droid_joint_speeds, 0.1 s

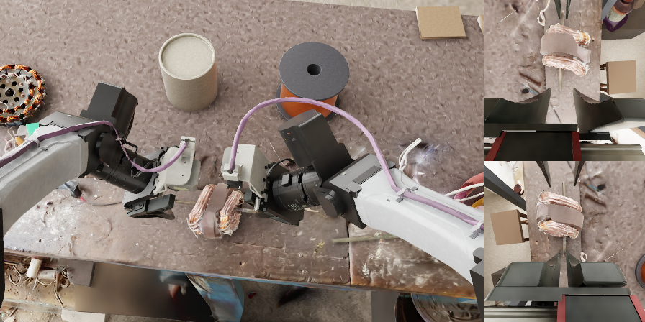R joints 36 101 61 -16 -30 -36, 287 -23 48, 9 69 -72, 99 -15 -2, 10. L joints -16 106 67 -42 44 76, 307 122 39, -9 -70 -71, -99 12 1, 49. Camera -4 5 845, 43 0 -90, 0 -100 0

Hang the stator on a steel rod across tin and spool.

[0.00, 0.00, 0.00, 0.00, 0.00, 0.00, 1.00, 0.00, -0.01, -0.02, 0.03, -0.01, -0.01, 0.44]
